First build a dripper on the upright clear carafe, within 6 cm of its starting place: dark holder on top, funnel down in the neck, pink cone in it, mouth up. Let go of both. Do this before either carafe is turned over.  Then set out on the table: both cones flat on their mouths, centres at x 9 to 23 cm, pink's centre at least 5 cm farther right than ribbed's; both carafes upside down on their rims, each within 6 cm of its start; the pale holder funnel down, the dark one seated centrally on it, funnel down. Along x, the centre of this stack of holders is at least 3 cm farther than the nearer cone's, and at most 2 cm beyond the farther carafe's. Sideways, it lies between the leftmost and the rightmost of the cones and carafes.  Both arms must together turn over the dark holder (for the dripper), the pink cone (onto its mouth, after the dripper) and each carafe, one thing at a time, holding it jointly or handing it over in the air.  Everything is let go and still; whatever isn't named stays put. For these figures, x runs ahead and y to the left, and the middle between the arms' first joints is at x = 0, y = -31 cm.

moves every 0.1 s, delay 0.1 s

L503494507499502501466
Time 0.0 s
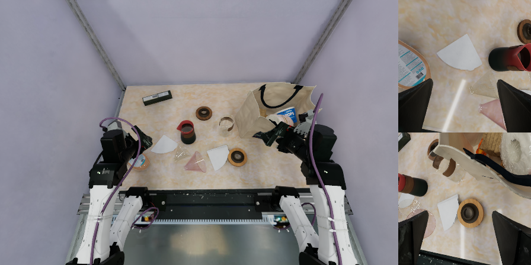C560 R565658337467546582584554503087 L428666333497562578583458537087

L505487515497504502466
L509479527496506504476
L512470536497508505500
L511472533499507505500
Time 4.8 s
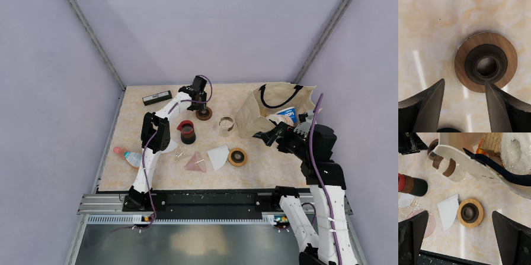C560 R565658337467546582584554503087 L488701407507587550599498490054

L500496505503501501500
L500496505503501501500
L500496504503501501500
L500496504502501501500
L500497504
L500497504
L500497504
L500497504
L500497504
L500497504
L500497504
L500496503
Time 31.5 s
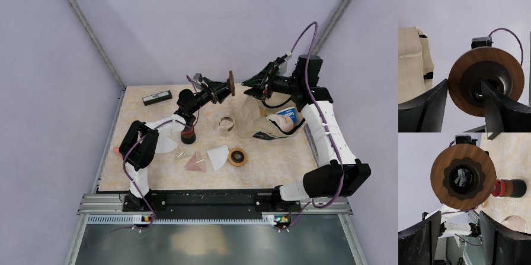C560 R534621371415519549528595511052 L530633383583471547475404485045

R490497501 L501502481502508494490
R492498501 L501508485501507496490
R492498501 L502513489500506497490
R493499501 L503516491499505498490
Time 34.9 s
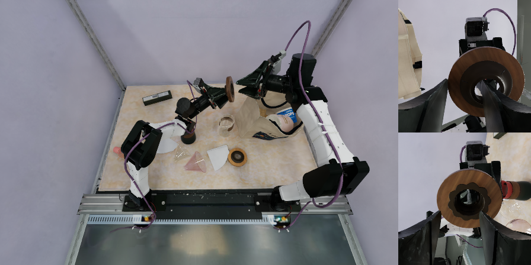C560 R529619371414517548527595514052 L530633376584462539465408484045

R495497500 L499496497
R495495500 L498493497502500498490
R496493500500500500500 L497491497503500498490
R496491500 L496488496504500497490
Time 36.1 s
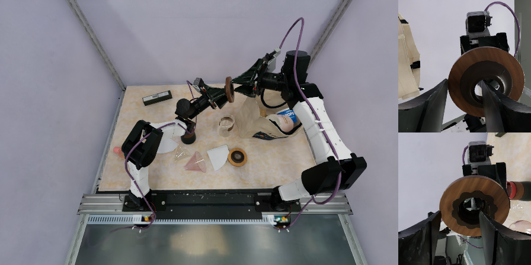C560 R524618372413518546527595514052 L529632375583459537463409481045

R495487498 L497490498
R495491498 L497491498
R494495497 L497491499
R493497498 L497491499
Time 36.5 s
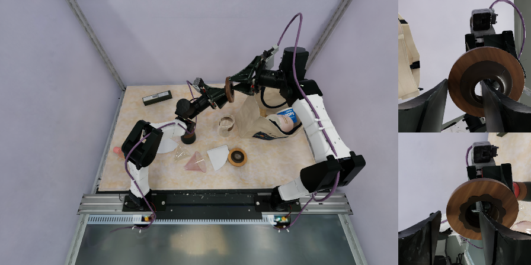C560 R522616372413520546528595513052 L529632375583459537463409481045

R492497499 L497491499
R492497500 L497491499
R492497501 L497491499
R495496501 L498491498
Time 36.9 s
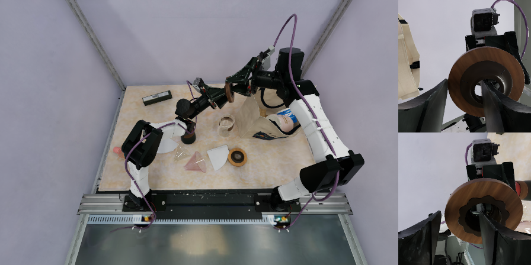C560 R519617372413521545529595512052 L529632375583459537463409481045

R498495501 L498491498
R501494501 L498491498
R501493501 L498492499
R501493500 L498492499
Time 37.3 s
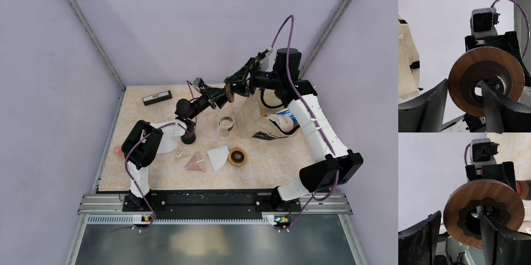C560 R518618372413521545529595511052 L529632375583458537463409481045

R501493500 L498492498
R501493500 L498492498
R501493500 L498492498
R501493500 L498492498
R501493500 L498492498
R501493500 L499492498
R500493500 L499492498
R500494499 L499493498
R500496499 L499495499
R500497500 L499496499
R500497499 L499495499
R500497500 L499496499
R501497500 L499496499
R501497499 L500496499
R500497499 L499496499
R500497499 L499496499
R500497499 L499496500
R500497500 L500495499
R500497499 L500496499
R500497499 L500496499
R501497500501500500460 L499496500
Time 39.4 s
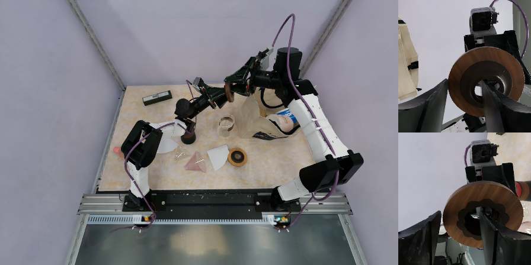C560 R518617372414521546529595512052 L529631374583458537463409480045

R500497500501500500460 L499496500
R500497500501500500460 L499495499
R500500499501499500468 L499494499
R501499499501500500468 L499494499
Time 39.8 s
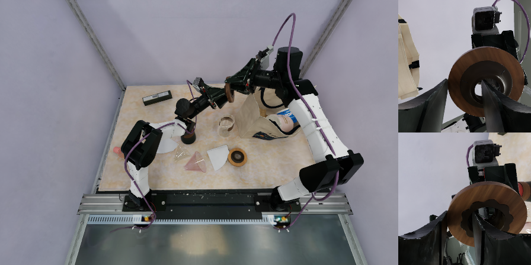C560 R518616372413520545529595512032 L529631374583459537463409480045

R501500499501500500468 L499494499
L499494499
L499494499
L498494499
L498494500
L499495499
L499494499
L499494499
L498494500
L499494499
L499494499
L499495499
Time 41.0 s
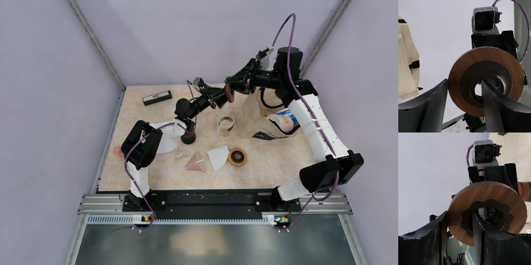C560 R518616372413520546528595513032 L529631374583459537464409480045

L499494499
L499494499
L499495499
L499494500
L499495500
L499494500
L499495499
L499495499
L499494499
L498494500
L498494500
L499495500
L499494499
L499494499
L499494499500499499514
L499494499500500499506
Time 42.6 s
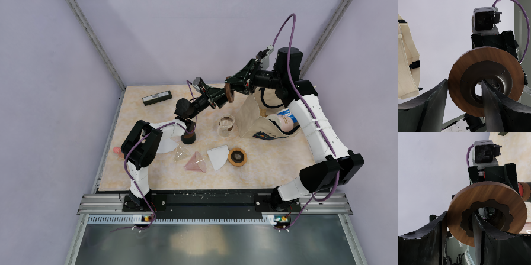C560 R518616372413520546528595513032 L529631374583459537464409480045

L499495499500500499505
L499496500
hold
hold
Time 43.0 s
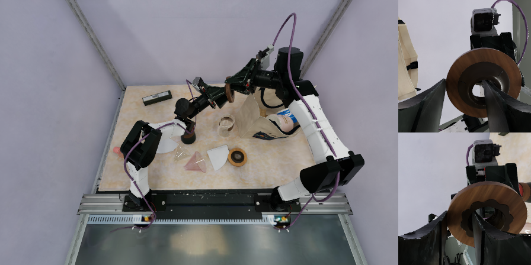C560 R518616372413519545529595515032 L529630374583458537463409480050

hold
L496501499
L491504500
L483509499
L476513498
L466518498
R501501502 L459521499500500501500
R499506505498501497490 L456523496500501505500
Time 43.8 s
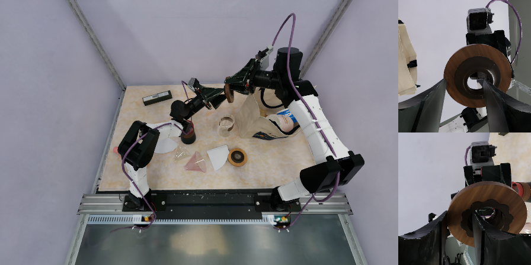C560 R518616372413520545529595514032 L522630374582456536461410478050

R496511507498502495490 L457524493499503508500
R495512508499502494490 L464521491498505509500
R493514510500502491490 L465520487497506510500
R491514509502502489490 L465524485496507512500
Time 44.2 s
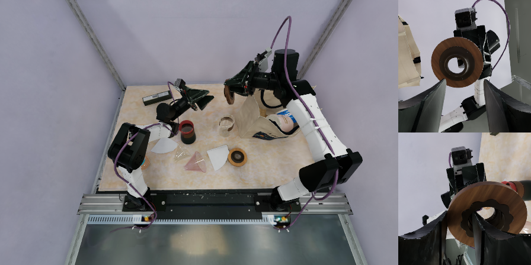C560 R518621373416526547533594509032 L507631373583457535464410475050

R490514510503502487490 L463529483494507514500
R491516510504502485490 L462530482493507514500
R493517510504502484490 L463532480491507514500
R494518509504501483490 L465535478490507514500
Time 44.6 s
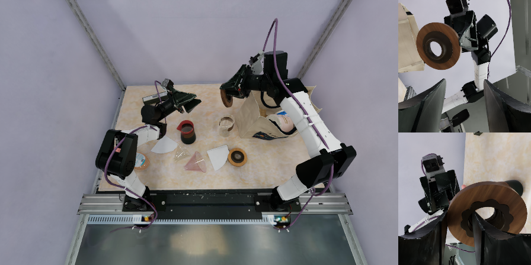C560 R515629375420537548545589507032 L494631367588463531471408473050

R495523508503501481490 L468537479488507513500
R495526507503500478490 L471538480487507512500
R496529505503499476490 L482535488487506509500
R497530503503498474490 L492531495487505506500
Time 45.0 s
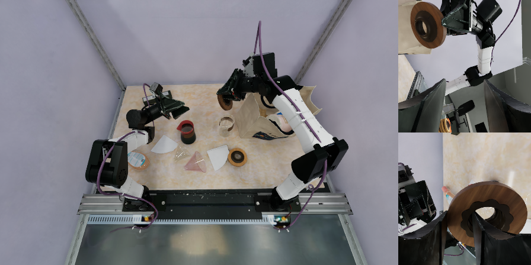C560 R514639377429551548561579507032 L483634359592472527479406474050

R500528501503497474490 L499526500489503504500
R503526500503496474490 L500524503489502503500
R505524499503495474490 L500523505489501502500
R507523498503495474490 L500523506489500502500
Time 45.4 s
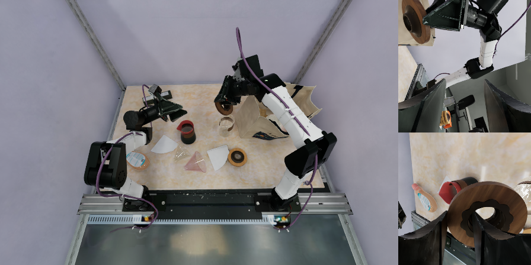C560 R513650376441567545578562509032 L482635357594475524481405475050

R508521496503494474490 L500523507489500501500
R508520495502493474490 L500523507489500501500
R509518495502492474490 L500523507489500501500
R510517495502492474490 L500523507489500501500
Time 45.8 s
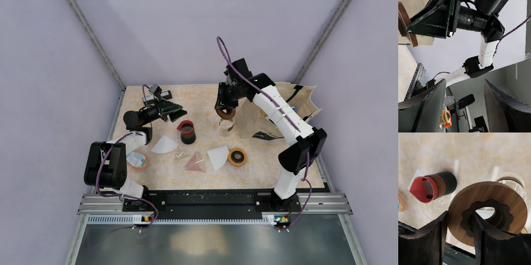C560 R515658374456579542590542515032 L482635356594475524481405475050

R512519494502492475490 L500523507489499501500
R512518494502493478490 L500521508490499501500
R511516496502494481490 L500519508491499501500
R509511499502496486490 L500518508491499501500
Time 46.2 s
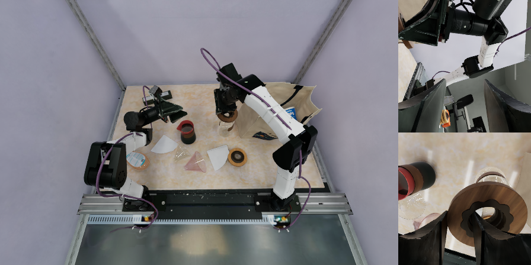C560 R517665371470587540595522523032 L482637356594476524481404477050

R507513500501497490490 L500518508491499501500
R506515500500498492490 L500518508491499501500
R505516499499498493490 L500518508491499501500
R502513501500499495490 L500518508491499501500
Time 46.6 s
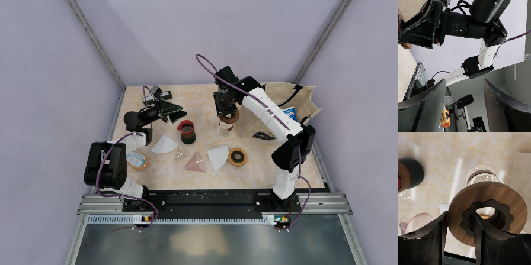C560 R519668371477589539596514526032 L482637356594476524481404477050

R500510502501499496490 L500517508492500501500
R499511503502499497490 L500513507494499501500
R498509503502499497490 L500509506497499501500
R498506504503499498490 L499505504
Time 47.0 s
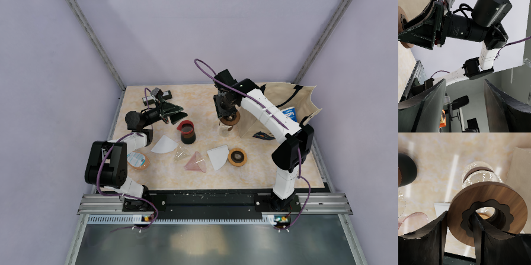C560 R521672370480591537596511527032 L482640357594478526482403484050

R497500505503499499490 L499503503
R498499505503499500490 L499503502
R498498504503499500490 L499503502
R498498504 L499503502
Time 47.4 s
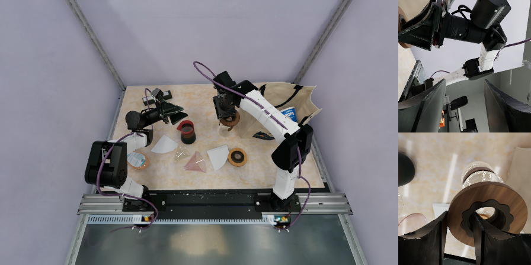C560 R520673370480591537596510527032 L482641357594479526482403485050

R498497504 L499503502
R498497504 L499503502
R498496504 L499503502
R498497504 L499502502
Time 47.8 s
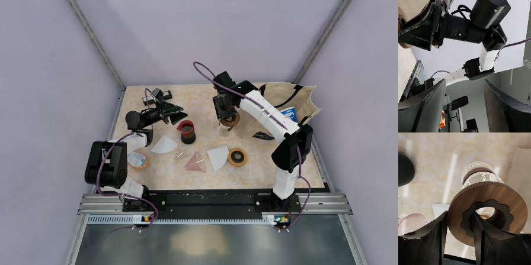C560 R520673370480591537596510528032 L482641357594479526482403484050

R498496504 L500502502
R498497504 L500501502
R498496504
R498496504
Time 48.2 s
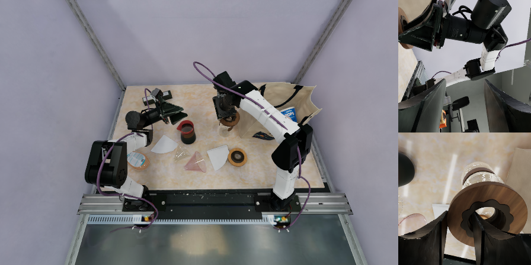C560 R520673370480591537596510528032 L482641358594479527483403484050

R498496504
R499497504
R498496504
R498497503
R499497503
R499497503
R499497503
R499497503
R499497503
R499497502
R499497503
R499497502
R499500504
R500502505501500499490
R500505506
R500508506
R500511507500500498490
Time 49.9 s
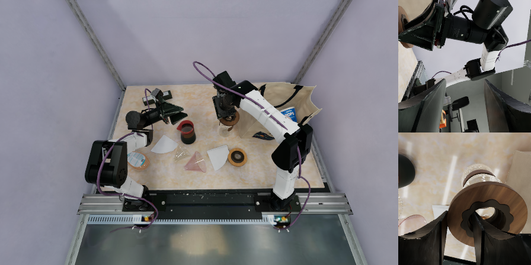C560 R520673371480590538595510528032 L482641358594479527483403484050

R500512507
R500515506498500497490
R500516505498501497490
R500515504498501497490
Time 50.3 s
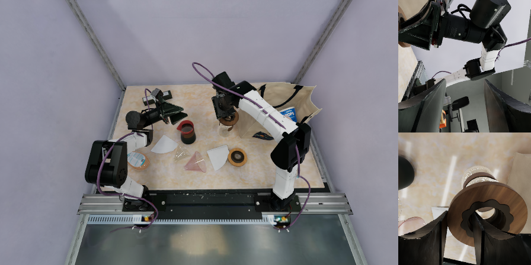C560 R520675372480590538595509529032 L482641358594479527483403484050

R500514504498501497490
R500513504498501498490
R500514503498501498490
R500514503498501498490
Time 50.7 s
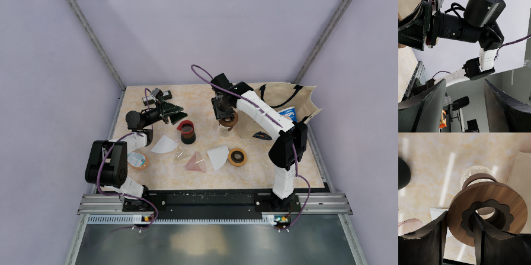C560 R520678372482591536596508528032 L482641358594479527483403484050

R500514503498500497490
R500516503497500497490
R500516502497500497490
R501512502498501498490
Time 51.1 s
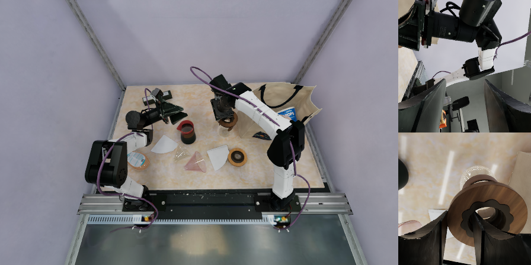C560 R519681372483593534596507528032 L482641358594479527483403484050

R501507502
R501505501
R501505501
R501505501
R501505501
R501505501
R501505501
R501505501
R501505501
R501505501
R501505501
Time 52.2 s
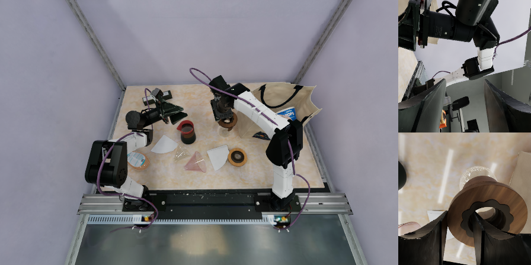C560 R519682372484593534596506528032 L482641358594479527483403484050

R501503500
R501502500
R501502500
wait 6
R501501500499500499514 L493500491501502502500
R501501500499500499514 L486500483502503505500
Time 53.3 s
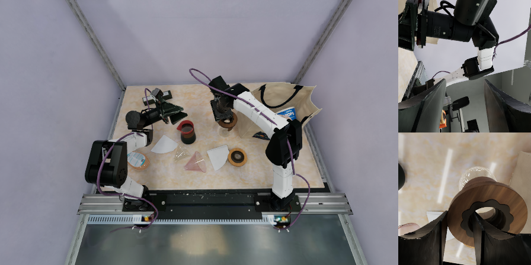C560 R519683373484593534596506528032 L482641358594479527483403484050

R501501500499500499514 L479500473503505507500
L477500462505507509500
R500493499 L486502464504508508500
R500487499 L494505471503507506500
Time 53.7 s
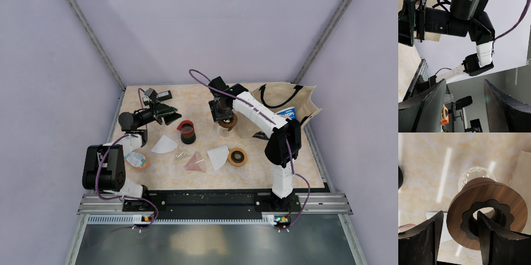C560 R520684373485593533596505528045 L475640355595482527487403482050

R500479499 L500507480501506504500
R500471499 L501508485500505503500
R495467493501502503500 L501506487500504503500
R492468486500503505500 L501506488500503502500
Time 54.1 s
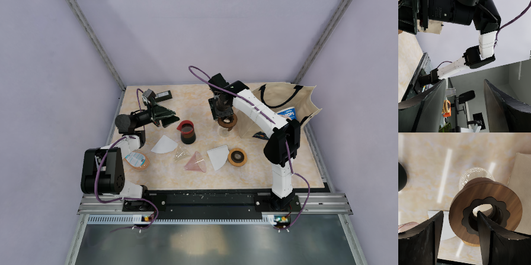C560 R519679374485593534596506528045 L474640352596484523489402481050

R482478474500507509500 L500506489500502502500
R474482465501510513500 L500505489500502502500
R475483468502509513500 L500505489500502502500
R473482467504510516500 L500505489500502502500
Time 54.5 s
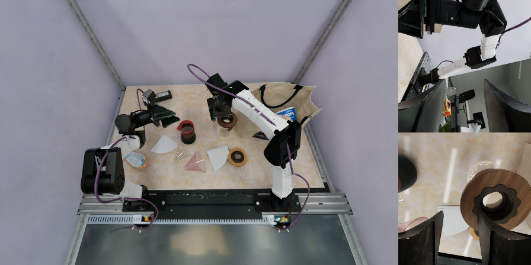C560 R515678368483593533597510523045 L474640351596484523489402481050

R471481472506513520500 L500505489500502502500
R474485474505513519500 L500506490500502502500
R473485471504513521500 L500505491
R469485470504513523500 L500503495
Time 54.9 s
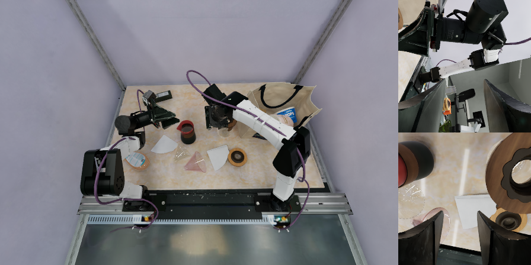C560 R509678357477591535597520514045 L474640350596485522489402481050

R474487473504512521500 L500503497
R475487470502512523500 L500503497
R474487469502513525500 L500503498
R479488472501511522500 L500502498
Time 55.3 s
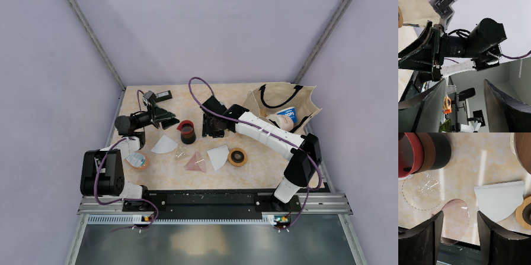C560 R502680347468587538594533504045 L474641349597486521489402482050

R478491472501510522500 L500502498
R477491478501509521500 L500502498
R479496478500509519500 L500502498
R480495481500507517500 L500502498
